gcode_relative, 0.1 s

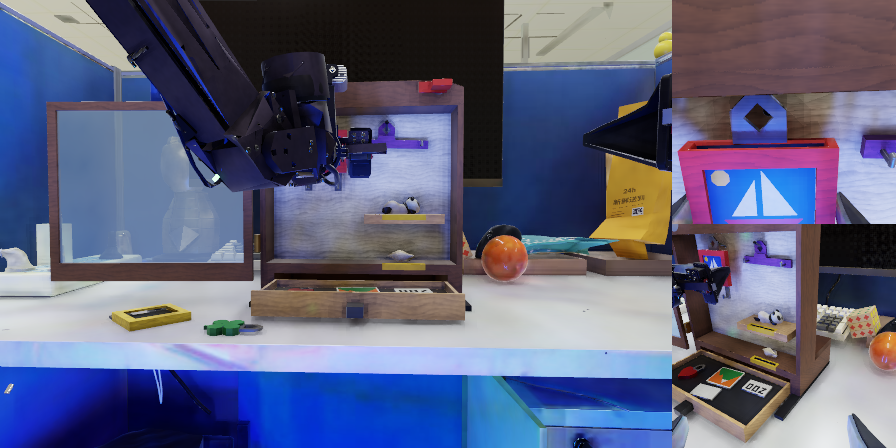R 326 -261 179, 88 47 1, 47 -88 0, 75. L 563 0 205, 99 -8 13, -8 -100 -1, 65. Camera -39 -17 124, 100 0 -3, 0 -100 0

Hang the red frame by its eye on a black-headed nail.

T1 G91 G1 X0.0 Y0.0 Z0.0 A0.0 B0.0 C0.0 S75.7
T2 G91 G1 X0.8 Y-1.3 Z-0.3 A0.0 B0.0 C0.0 S25.2
